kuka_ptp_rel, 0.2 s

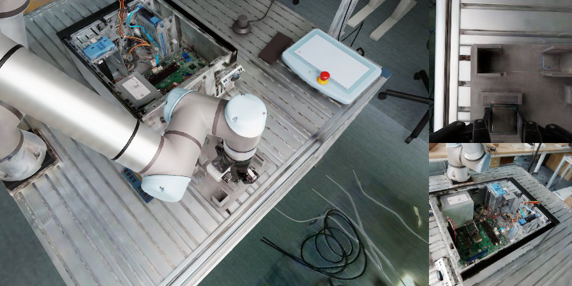R joints 30 -61 100 -130 -89 -60, 423 -461 37, 0 1 -100, -1 100 1, 37. Camera 192 -630 763, 31 34 -89, 74 -68 0

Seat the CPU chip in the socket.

PTP_REL {A1 0.25, A2 -0.70, A3 -0.98, A4 1.68, A5 0.00, A6 0.26}
GRIP(0.0)
